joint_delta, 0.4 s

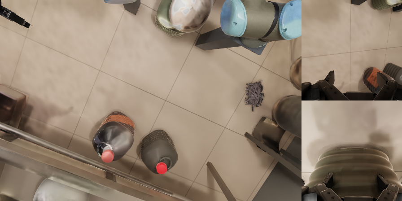R joints 110 13 85 -154 -76 199, 204 -17 119, -60 4 -80, -5 -100 -1, 88. L joints 206 -59 114 -129 -71 -65, -402 621 637, -18 -41 -89, 1 -91 42, 87. Camera -314 85 1531, -18 -14 -97, 43 -90 5

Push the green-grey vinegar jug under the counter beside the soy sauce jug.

R497503493503500498500 L500500500500500500501
